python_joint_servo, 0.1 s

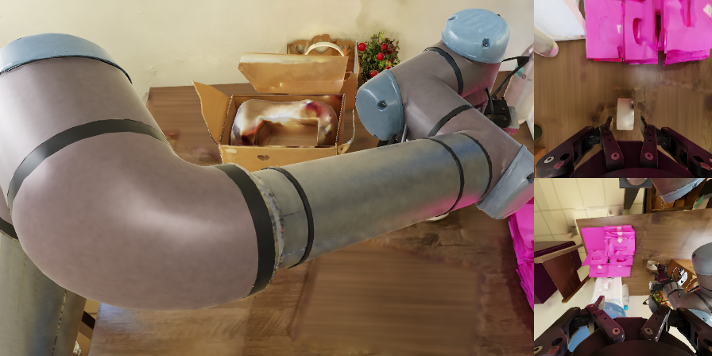R joints 44 -126 110 -94 -70 -40, 378 -373 431, 48 1 -88, 1 100 2, 87. L joints 36 -59 84 -116 -90 -142, 501 -160 103, 0 1 -100, -100 4 0, 56. Camera 4 9 814, 57 13 -81, 8 -99 -10
right.servo_j([0.770, -2.192, 1.920, -1.648, -1.220, -0.702])
right.gripper.move(0.087)
left.servo_j([0.621, -1.023, 1.474, -2.022, -1.576, -2.471])
left.gripper.move(0.056)

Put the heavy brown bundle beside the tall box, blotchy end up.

left.servo_j([0.621, -1.025, 1.474, -2.023, -1.576, -2.471])
